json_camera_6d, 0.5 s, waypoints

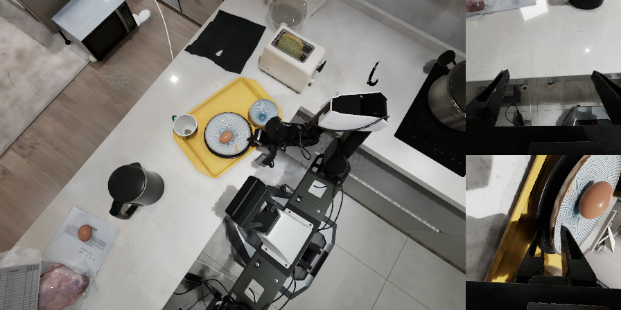R 72 -60 896, -68 -2 73, -68 -35 -65, 17. L -128 449 718, -73 -44 53, 61 -77 21, 101. Camera 911, 0 -22 -98
{"right": {"position": [0.072, -0.060, 0.896], "rotation": [-0.270, 0.937, -0.222, -0.680, -0.349, -0.645], "gripper": 0.017}, "left": {"position": [-0.128, 0.449, 0.718], "rotation": [-0.313, -0.470, -0.825, 0.608, -0.767, 0.206], "gripper": 0.101}}

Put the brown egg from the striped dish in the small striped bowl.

{"right": {"position": [0.057, -0.073, 0.863], "rotation": [-0.268, 0.898, -0.351, -0.776, -0.416, -0.475], "gripper": 0.069}, "left": {"position": [-0.128, 0.449, 0.718], "rotation": [-0.313, -0.470, -0.825, 0.608, -0.767, 0.206], "gripper": 0.101}}
